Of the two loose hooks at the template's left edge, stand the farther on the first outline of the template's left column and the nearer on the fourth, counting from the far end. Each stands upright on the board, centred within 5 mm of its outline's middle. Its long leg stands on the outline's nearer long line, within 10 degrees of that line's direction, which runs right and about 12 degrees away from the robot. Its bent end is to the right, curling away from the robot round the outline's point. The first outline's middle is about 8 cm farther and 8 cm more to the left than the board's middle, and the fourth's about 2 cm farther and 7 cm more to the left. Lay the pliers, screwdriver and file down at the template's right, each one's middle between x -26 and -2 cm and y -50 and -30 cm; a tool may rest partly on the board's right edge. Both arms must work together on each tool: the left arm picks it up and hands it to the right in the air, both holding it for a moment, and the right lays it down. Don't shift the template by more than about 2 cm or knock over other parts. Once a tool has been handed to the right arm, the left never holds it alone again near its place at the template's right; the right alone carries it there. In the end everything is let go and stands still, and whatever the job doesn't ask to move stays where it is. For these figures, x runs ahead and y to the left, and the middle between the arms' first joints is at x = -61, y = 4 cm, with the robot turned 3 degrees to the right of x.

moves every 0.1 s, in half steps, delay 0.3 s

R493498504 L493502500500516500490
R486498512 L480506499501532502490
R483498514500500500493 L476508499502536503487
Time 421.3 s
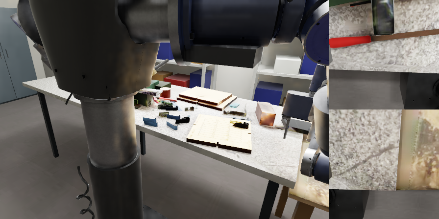C524 R627603410498600501583502444090e601586356 L432597543504600503584498446090e394585498

R484496513500500500493 L476506499502534503490
R486496514500500500493 L476506499501534502487
R484498515500500500494 L474506500501536502489
R483498514500500500494e504498502 L476508499502534503486
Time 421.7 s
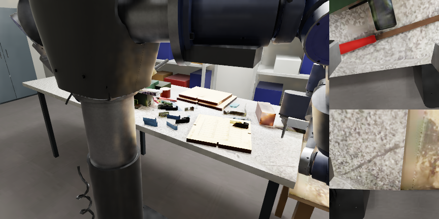C524 R624603412498600500583502444085e600586358 L429598542504600502567499425073e388585499

R484496513502502499495e506498501 L477510498502534503489
R486496512502500499494 L478510500501536502487e444488510
R486498512500500500495 L479512502501534502489e443488511
R486498514500500500494 L479516502502534503491
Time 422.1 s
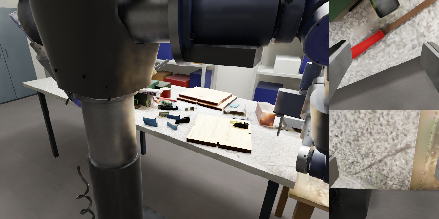C524 R620602414498600500583502444077e600586360 L425600542503600502542501409054e379584501

R484496515500500500495 L479516502505534504494
R481496515500500500493 L482518502507534503500
R481496515501500502494 L485522503506530501500
R486496512e507498503 L489514502506518501500
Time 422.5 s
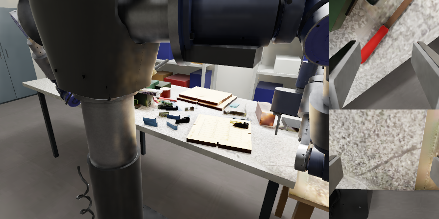C524 R618601417498600500583502444070e599586361 L422603542503600503515503401040e368582502

R488498510502502499493e508498502 L492512503504516502500
R489498512501500497493 L492516503504518502500
R487496513 L489516502506518501500e478502486
R488498510 L492512503504514499500e484502487
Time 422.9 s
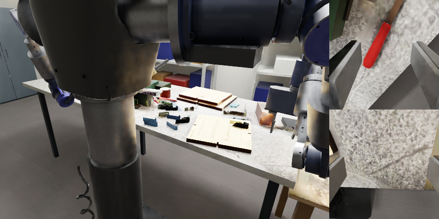C524 R614601419497600500583502444061e598585363 L421606542503600506495506400040e361581501

R489498509500500500493 L494512502503512501500
R489496509500500500493 L492512503503512501500
R489498509 L492510503503510501500
R491498508e509498499 L494510502504510502500
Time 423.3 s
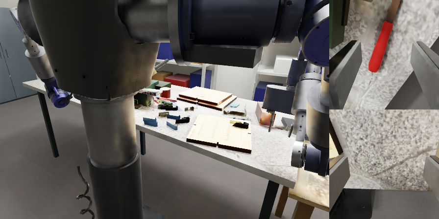C524 R613600421498600500583502445056e598585365 L420609542504600508482509402040e357581499

R493498507e511496498 L494508502503508501500
R494498506 L492508503501508502500
R494498506 L492506503501506502500
R493498504501502502493 L494504502503504501500e498506489
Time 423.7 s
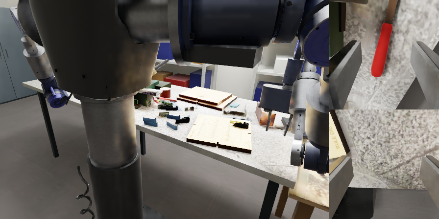C524 R610600422498600500583502445054e598585366 L420611542505599509474510404040e354580498

R493498504501502502493 L494506502503506501500e499506488
R494500506 L495506503
R494500506e511498498 L495504503501504502500
R495498503e512496497 L494504502503506501500
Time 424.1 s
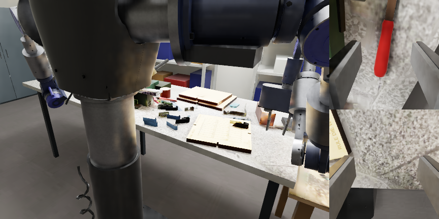C524 R610600423498600500583502444049e599585366 L419613543505599510468511406040e352580497

R495498503 L494504502503504501500
R496498505 L494506502501504502500
R496498505 L495504503500504500500
R494500506 L494504502502504499500
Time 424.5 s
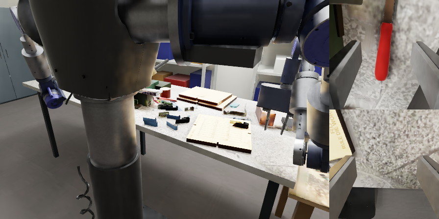C524 R609600424497600500583502444048e600584366 L419614542505599511464512407040e351580496

R494500506 L494504502503504501500
R495498503e511496498 L494504502501504502500e501506490
R495498503e513496498 L495504503503504501500e501506490
R498498504 L497504502
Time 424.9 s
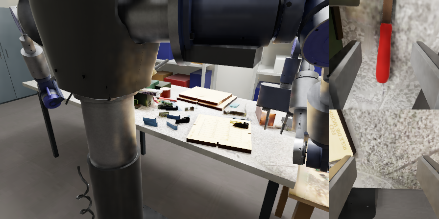C524 R608600424497600500583502444048e600584366 L419615543506599511460513409040e350580496

R498498504 L494502502
L494500502
L494500502
L494500502
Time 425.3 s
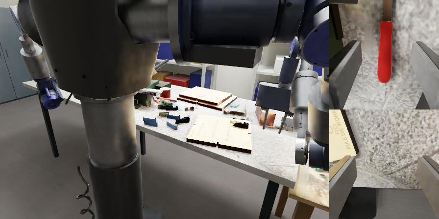C524 R607599425497600500583502444048e601584366 L419615543506599512458513410040e350580495

hold
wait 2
L501512502500502500492
L502524503500504500492
L501528504
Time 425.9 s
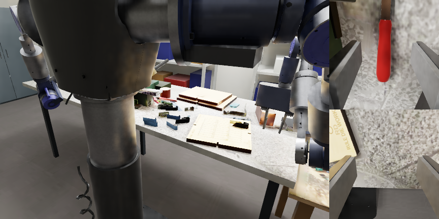C524 R607599425497600500583502444048e601584366 L418615543506599512458513410040e349580494

L501518502
L501516502
L502522503
L501526504
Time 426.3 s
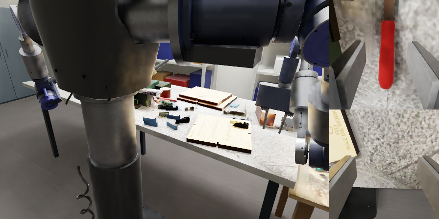C524 R607599425497600500583502444048e601584366 L419620544506599513457514411033e348580493

L499524503
L501518502
L501516502e508508490
L500512500e508508490
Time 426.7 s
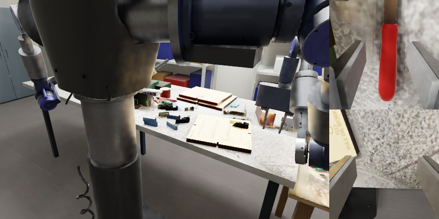C524 R607599425497600500583502444048e601584366 L419624545506599513457514411033e348581492

L502508499
L498504501
hold
L500500500500502500467
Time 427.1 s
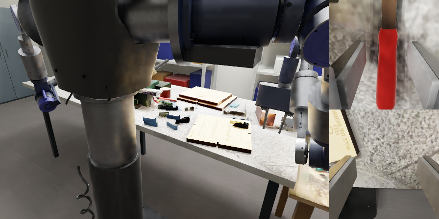C524 R607599425497600500583502444048e601584366 L420627545506599512457514411033e348582490

L500500500500502500467
L498500501500500500483
L500498500500500500483
L500498500500500500483e509506496
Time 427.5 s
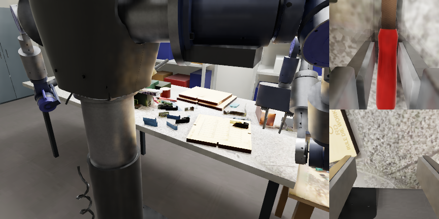C524 R607599425497600500583502444048e601584366 L420627545506599512456514411018e348582490

Le511506495
L501488497
L497476495
L497472495
L498474497
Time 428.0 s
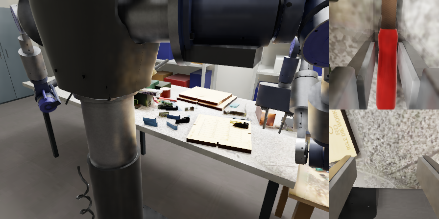C524 R607599425497600500583502444048e601584366 L419627544506599512456514411018e349582489

L497476492497500502490
L494476487495500503490
L496474486494500502490
L496476486492500503490
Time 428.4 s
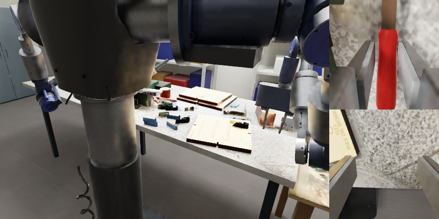C524 R607599425497600500583502444048e601584366 L419621543505599511456512411018e350582491

L496476486495500503490
L496484491e522508500
L503484491497500502490e527510501
L511480488
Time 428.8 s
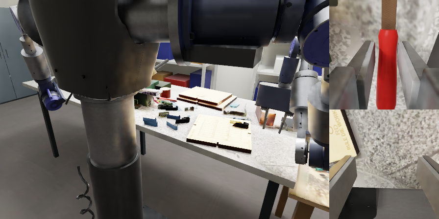C524 R607599425497600500583502444048e601584366 L418616539503600506456507411018e353582494

L514480486499500503490
L514480486
L514480486499500503490
L513480484498500504490
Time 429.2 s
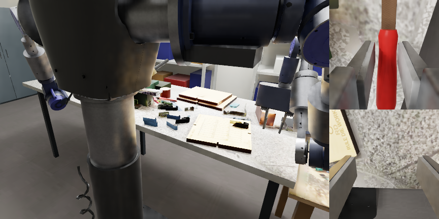C524 R607599425497600500583502444048e601584366 L419613537501600505456505410018e358583496

L511484491
L513486491
L519486490501500502490e542510498
L522484490e548510500
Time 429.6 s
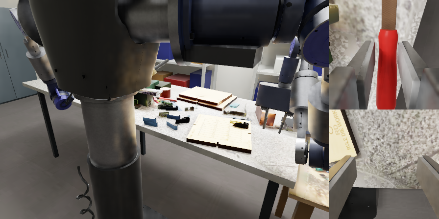C524 R607599425497600500583502444048e601584366 L421609535499600505456504410018e364583497

L523484487501500502490
L521484488
L521484488501500502490
L521486488502500503490
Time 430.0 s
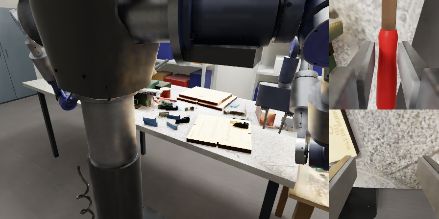C524 R607599425497600500583502444048e601584366 L425606532497600505456503410018e370584498

L521486488
L521484488501500502490
L521484488
L522484490501500502490
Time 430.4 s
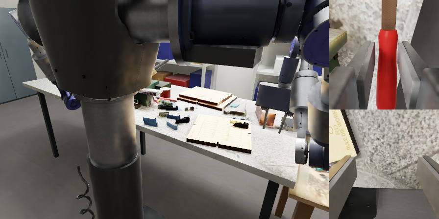C524 R607599425497600500583502444048e601584366 L430603529495600506456503410018e377584500

L522484490501500504490
L523484487
L521484488501500502490e525492512
L513490494e509492511
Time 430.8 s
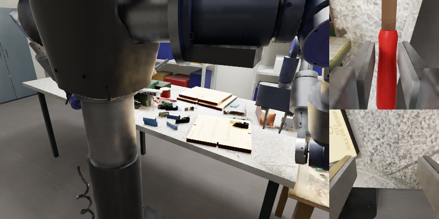C524 R607599425497600500583502444048e601584366 L434600527493600507456503410018e383584501

L503496498
hold
hold
L515500497499506498490e509500499
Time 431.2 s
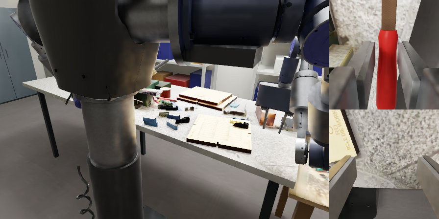C524 R607599425497600500583502444048e601584366 L437598525492599507455503411018e388582503

L558500490499522496490e528494506
L613498475501542490490e552486513
L660496456500562486490e577478519
L691492433499578484490e594468522
L709486410502588484490e609454524
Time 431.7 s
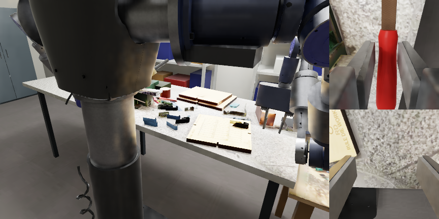C524 R607599425497600500583502444048e601584366 L449598523496600509441505419018e394580505

L709484388504592485490e619442520
L698484371508594487490e621432516
L683486364514594488490e622420510
L657496365515590490490e613416504
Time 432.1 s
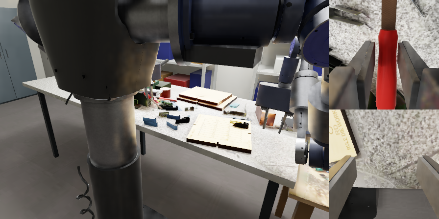C524 R607599425497600500583502444048e601584366 L492597504513599506405514472018e415571509

L635502377516582495490e604412498
L607506398517570496490e593414491
L587508421517560496490e577422490
L566510444517548496490e560432489
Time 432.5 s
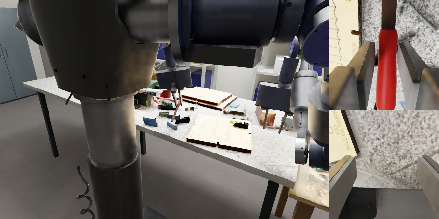C524 R607599425497600500583502444048e601584366 L526597476521598504410518539018e438555510

L548508464513534498490e544448487
L528502481509520499490e526470492
L512496492503508498490e509488496
L502496496
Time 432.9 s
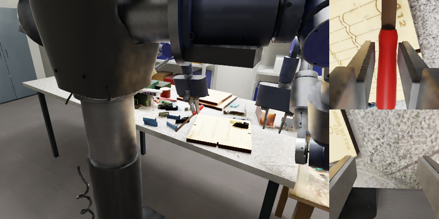C524 R607599425497600500583502444048e601584366 L541600463524597506430513571018e451542509

L502498499
L503496498
L503496498
hold
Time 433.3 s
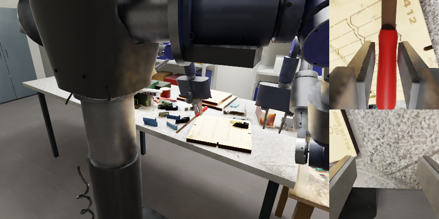C524 R607599425497600500583502444048e599583369 L542600462525597506433513573018e453539508

R488500515501502502500e492498513
R455498556499508510500e465492549
R410492607498514518500e434480596
R370480637497516521500e408462621
R339464645495512518500e391446629
R322452637491508516500e384430625
R331448607489506509500e393426602
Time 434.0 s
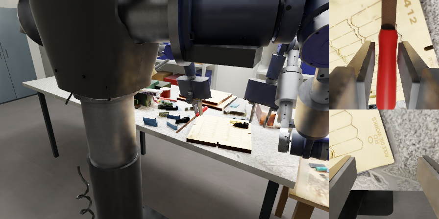C524 R591598444486599500575510435048e588578383 L542600462525597506433513573018e453539508

R358450575492502503500e412434573
R411468542e444458542
R467488515e478484514
R495496503
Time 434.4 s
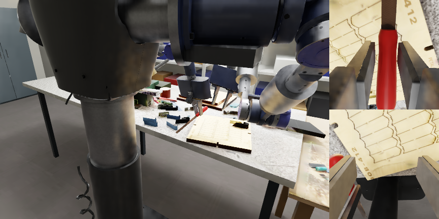C524 R555588468479598493571511431048e569567404 L542600462525597506433513573018e453539508

hold
hold
hold
R494524499e496510491
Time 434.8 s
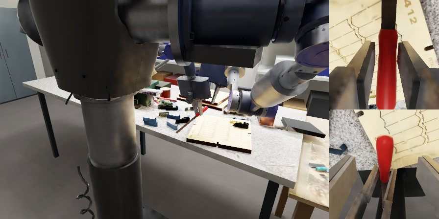C524 R551586470479598494572511431048e563564406 L542600462525597506433513573018e453539508

R483570499e486532471
R482580498e485534467
R491540497e493518483
R498510497
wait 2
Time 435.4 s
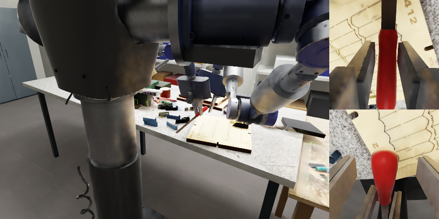C524 R549599469479598493571510430048e562568403 L542600462525597506433513573018e453539508

hold
R500500500500500500460
R500500500500500500460
R500500500500500500471
R500500500500500500481
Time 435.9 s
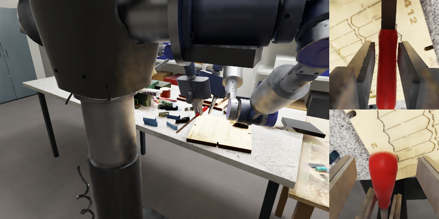C524 R549599469479598493571510430030e562568402 L542600462525597506433513573018e453539508

R500500500500500500481
R500500500500500500481
hold
hold
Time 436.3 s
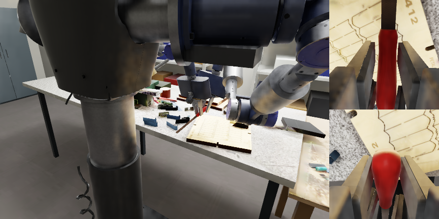C524 R549599469479597493571510431021e562568402 L542600462526597506433513573018e453539508

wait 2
L500500500500500500519
L500498500500500500519
L500498500500500500510
L500498500
L497486499500500500505
L494476499500500500505
L494474499
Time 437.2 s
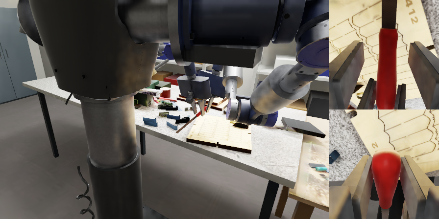C524 R549599469479598493571510431021e562568402 L542600462526596506433513573036e453538508

L493474500500500500506
L492472498500500500506
L494474499
L497486499
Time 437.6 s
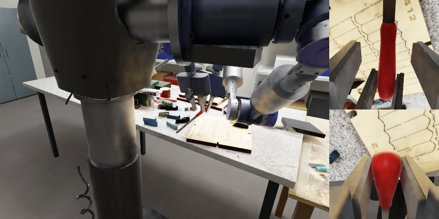C524 R549599469479598493571510431021e562568402 L541594462526596506433513573045e454537509

hold
hold
hold
R521510491497508502490e512508492
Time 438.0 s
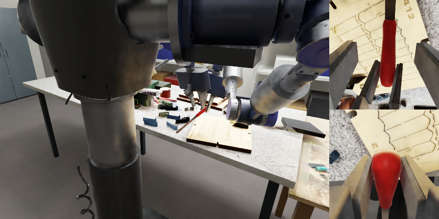C524 R549599469479598493571510431021e562569402 L541591461526596506433514573046e454535509

R576536466491526511490e545528470
R647562429486548522490e585550436
R703574390482566524490e615562402
R739572354482578519490e634560376
R745552330484578513490e632546360
